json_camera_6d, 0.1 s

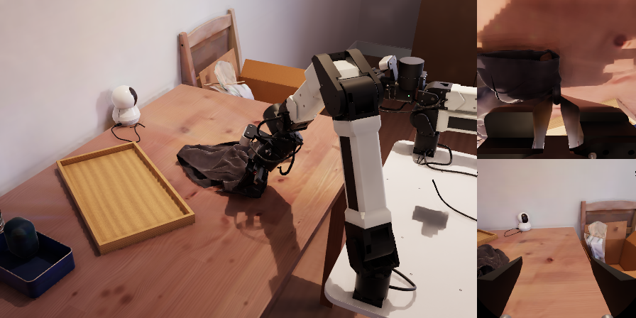R 302 -214 1426, -88 -19 43, 47 -42 78, 88. L 8 64 1230, -63 65 42, -16 42 -89, 9. Camera 717, 1 -86 -52
{"right": {"position": [0.302, -0.214, 1.426], "rotation": [-0.029, -0.887, -0.461, 0.470, -0.419, 0.777], "gripper": 0.088}, "left": {"position": [0.008, 0.064, 1.230], "rotation": [0.761, 0.628, 0.162, -0.158, 0.422, -0.893], "gripper": 0.009}}

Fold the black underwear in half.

{"right": {"position": [0.302, -0.214, 1.426], "rotation": [-0.029, -0.887, -0.461, 0.470, -0.419, 0.777], "gripper": 0.088}, "left": {"position": [0.039, 0.045, 1.243], "rotation": [0.766, 0.513, 0.388, 0.100, 0.501, -0.860], "gripper": 0.000}}
